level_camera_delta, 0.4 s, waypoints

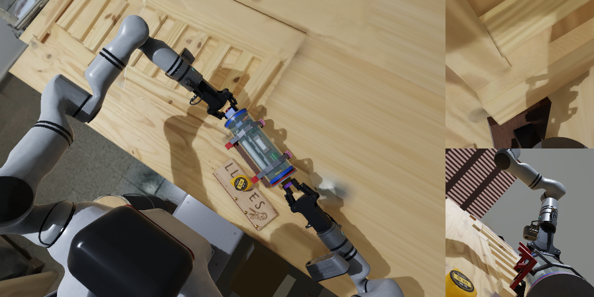R 125 654 22, -59 0 80, 59 -68 44, 27. L -42 649 244, 65 64 -39, 73 -41 54, 32. Camera 763, -10 97 20, 99 10 0

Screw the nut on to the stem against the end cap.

R499499502467500546473 L500500500500501500468
